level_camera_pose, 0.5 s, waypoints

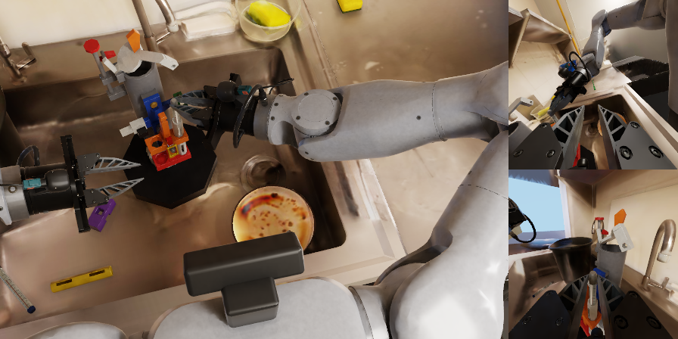R -132 764 498, -93 19 30, 31 1 95, 11. L -181 724 346, 92 24 32, 24 32 -92, 20. Camera 1115, 0 90 44, 100 0 0
R467691375407519530531501595011 L455681336592524532524532408020

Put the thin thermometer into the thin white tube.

R467694375407519531531501595000 L455681336591524532524532408020
